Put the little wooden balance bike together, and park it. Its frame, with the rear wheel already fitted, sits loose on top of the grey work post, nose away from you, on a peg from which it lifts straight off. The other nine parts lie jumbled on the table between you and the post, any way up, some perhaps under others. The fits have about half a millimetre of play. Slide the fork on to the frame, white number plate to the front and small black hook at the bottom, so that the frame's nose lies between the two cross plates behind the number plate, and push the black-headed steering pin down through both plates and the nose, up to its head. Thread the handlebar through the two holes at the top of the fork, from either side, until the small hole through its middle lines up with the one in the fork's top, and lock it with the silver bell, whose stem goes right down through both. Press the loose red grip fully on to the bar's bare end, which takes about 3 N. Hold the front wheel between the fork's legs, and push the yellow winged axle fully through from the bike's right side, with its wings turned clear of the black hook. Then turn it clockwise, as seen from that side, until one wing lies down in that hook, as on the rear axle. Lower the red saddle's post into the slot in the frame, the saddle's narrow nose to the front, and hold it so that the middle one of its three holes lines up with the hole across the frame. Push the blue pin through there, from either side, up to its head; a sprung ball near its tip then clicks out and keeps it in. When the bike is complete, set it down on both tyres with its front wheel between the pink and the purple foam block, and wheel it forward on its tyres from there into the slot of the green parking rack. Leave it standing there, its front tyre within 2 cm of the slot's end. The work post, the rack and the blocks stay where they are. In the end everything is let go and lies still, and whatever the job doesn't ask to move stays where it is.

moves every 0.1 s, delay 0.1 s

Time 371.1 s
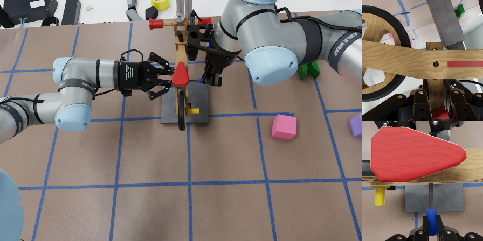C566 R507651349475597505500495600013 L493644347597524508501467594021

R490500501500501501490
R491500501
R492499501
R492499501
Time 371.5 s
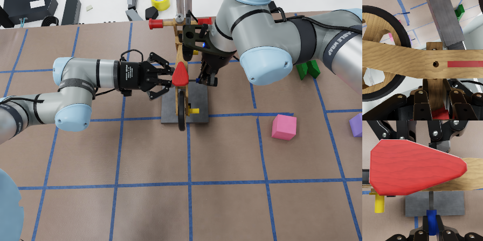C566 R505651349475597505501495600013 L493644347597524508501467594021

R492499501
R493499501
R493499501
R494499501
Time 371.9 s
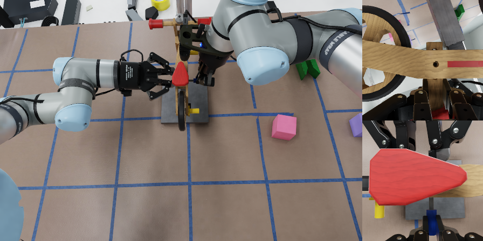C566 R503651349475597505501495600013 L493644347597524508501467594021

R494499501
R495499501
R495499501
R496499501501499499490
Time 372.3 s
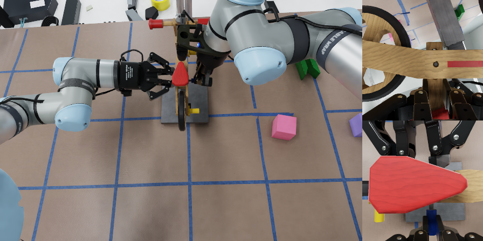C566 R501651349475597505501495600013 L493644347597524508501467594021

R496499501
R496500501
R496500500
R496500500
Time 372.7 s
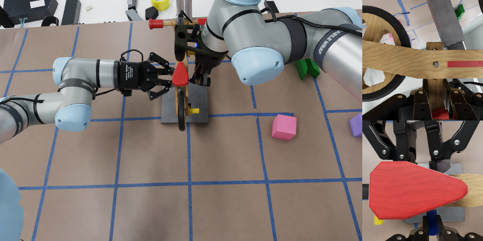C566 R500651349475597505500495600013 L493644347597524508501467594021

R496500500
R496500500
R496500500
R496500500
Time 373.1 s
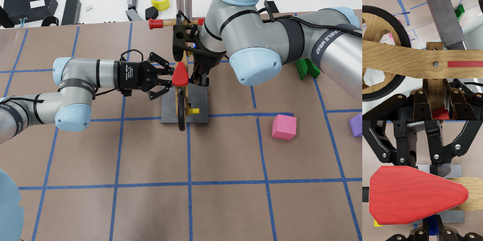C566 R499651349475597505500494600013 L493644347597524508501467594021

R497500500
R497500500
R498500500
hold
hold
R500500500
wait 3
R500500500500500500523 L500499500500500500514
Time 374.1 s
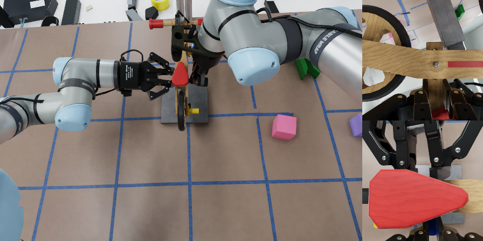C566 R499651349476597506500494600013 L493644347597524508501467594021

R500500500500500500523 L500499500500500500510
R500500500500500500523 L500499500500500500510
R500500500500500500523 L500499500500500500510
R500500500500500500517 L500499500500500500505
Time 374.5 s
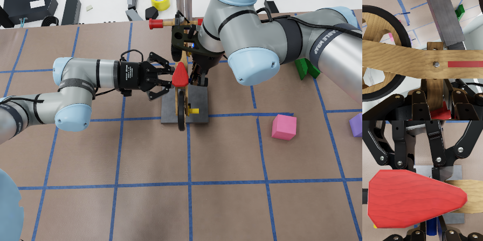C566 R499651349476597505500494600034 L493644347597524508501467594031

hold
R502494500 L494498499
R503488499 L489497499
R504483499 L483496499
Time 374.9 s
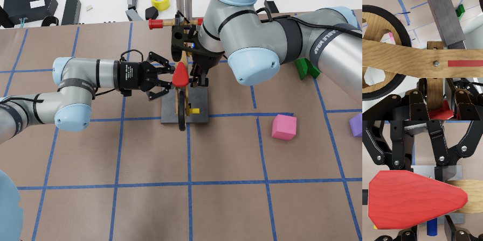C566 R499651349476597505500495600036 L492643346597524508501467594030

R506478499 L479495499
R506475499 L477495499
R507474499 L476494499
R507474499 L475494499
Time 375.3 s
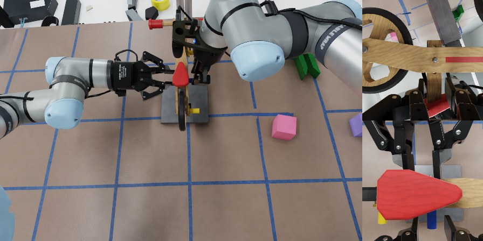C566 R500646349476597505500495600036 L487642346597524508501467594030

R507474499 L475494498
R507474499 L475494498
R505479499 L480495499
R512473495502493499500 L478483494
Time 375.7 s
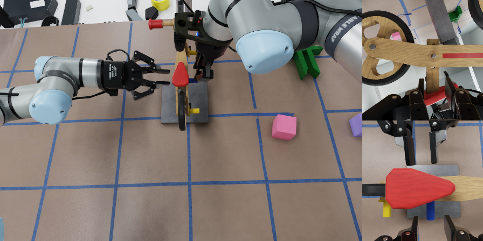C566 R502641348476597505500495600036 L482641346597524508501467594030

R520467491503486497500 L475471490
R531461485504479496500 L468460484
R539456480505475494500 L463452479
R533465483504480495500 L466457480
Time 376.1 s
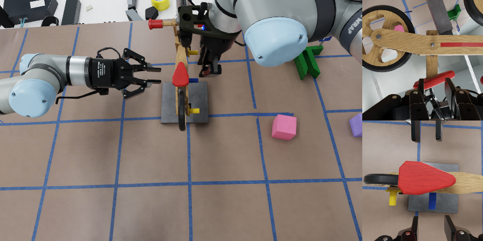C566 R507633346478597504487493599036 L475634343597524508501467594030

R524475487503486497500 L471464482
R514485492502492498500 L476472485
R508492496501496499500 L480478487
R504496498 L482481489
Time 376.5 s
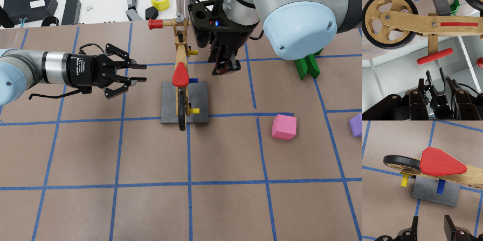C566 R512627343480598504476491597036 L469625339597524508501467594030

R502497499 L483482490
R501498500 L484484491
L484485491
L484485491
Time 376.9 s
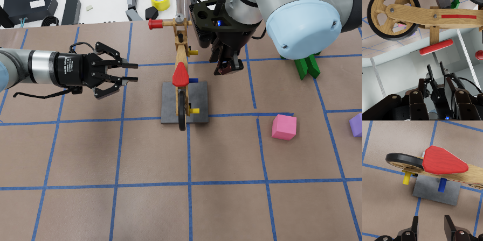C566 R513627342480598504475491596036 L465621336597524508501467594030

L484485491
L483484491
L483484491
L483484491
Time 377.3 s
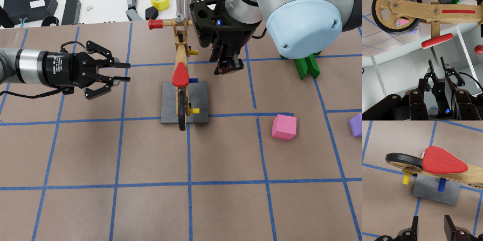C566 R513627343480598504475491596036 L461617334597524508501467594030

L484485491
L487488492
L488489493
L488490493
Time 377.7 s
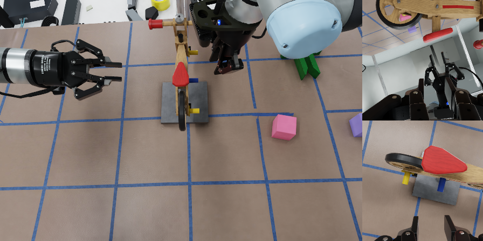C566 R513627343480598505475490596036 L458614332597524508501467594030

L489490494
L489491494
L490492495
L490492495
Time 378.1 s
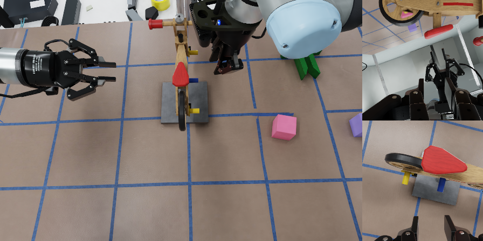C566 R513627343480598504475491596036 L455612330597524508501467594030

L491493496
L492494496
L493494497
L493495497
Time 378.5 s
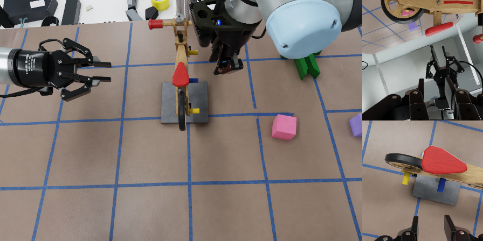C566 R513627343480598504475491596036 L453610329597524508500467594030

L494495497
L494496497
L495496498
L495497498
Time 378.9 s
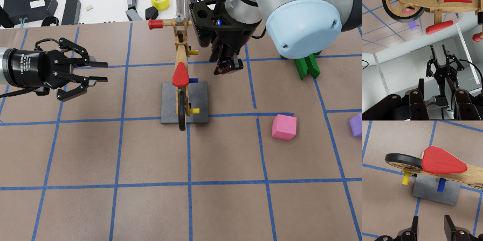C566 R513627343480598504475491596036 L452609328597524508500467594030

L496497498
L496497499
L496497499
L496497499
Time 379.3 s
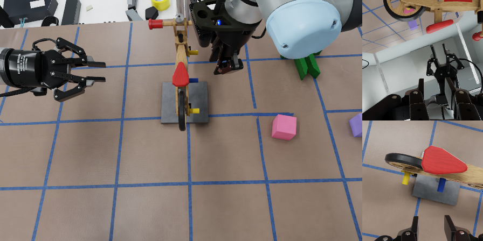C566 R513627343480598504475491596036 L451608328597524508500467594030

L496498499
L496498499
L496498498
L497498498
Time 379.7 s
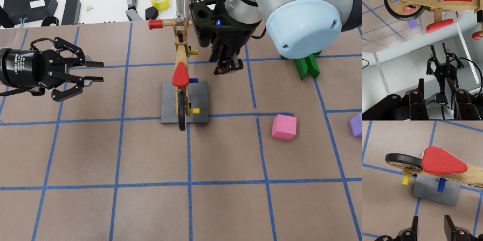C566 R513627343480598504475491596035 L450607327597524508500467594030

L497498498
L497497499
L497498499
L497499500
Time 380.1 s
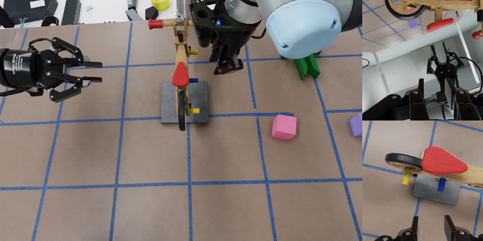C566 R513627343480598504475491596035 L450607327597524508500467594030

L498499500
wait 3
R500500501501499500500
R498500503501495499500
R495501505502489498500
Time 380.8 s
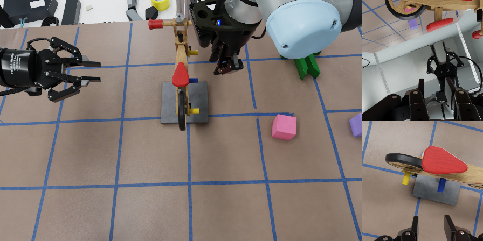C566 R513627343480598504475490596036 L449606327597524508501467594030

R491501509503482497500
R486503512504475495500
R482504515504468494500
R479505518505462492500
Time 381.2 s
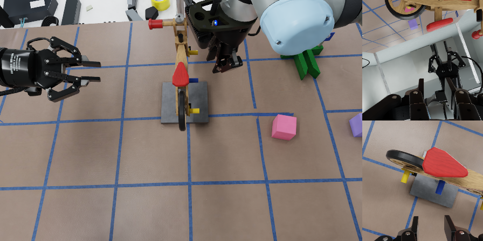C566 R511627345482598504459489591036 L449606327597524508501467594030

R476506519505457492500
R473507520505454491500
R471508521505451491500
R469509520504450491500
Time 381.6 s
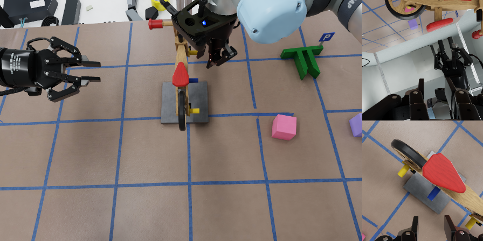C566 R505628349488599503429489570036 L449606327597524508501467594030

R469510519503450491500
R469510518503452491500
R470511516502455491500
R473510514502459492500
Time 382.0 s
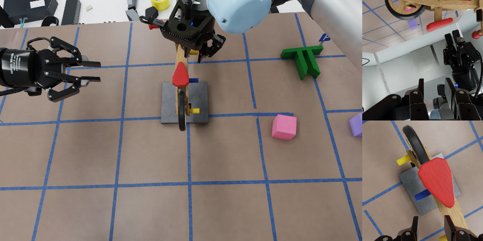C566 R498631354494600503407494535035 L449606327597524508501467594030

R476509511501464493500
R480508509501470494500
R485506506500478496500
R490505504500486497500
